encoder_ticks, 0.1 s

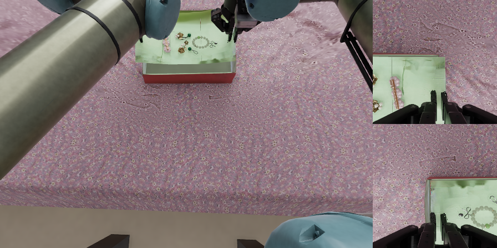R joints 94 -62 76 -105 -91 3, 669 -127 147, 0 -1 -100, -3 100 -1, 9. L joints 64 -63 78 -106 -91 -28, 660 129 150, 0 0 -100, -4 100 0, 8. Camera 260 -22 683, 28 2 -96, 4 -100 -1
3119,1347,2914,854,1011,2082,9,2775,1329,2938,845,1017,1731,8

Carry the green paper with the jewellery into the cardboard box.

3134,1363,2930,824,981,2096,0,2774,1338,2958,817,1018,1731,0
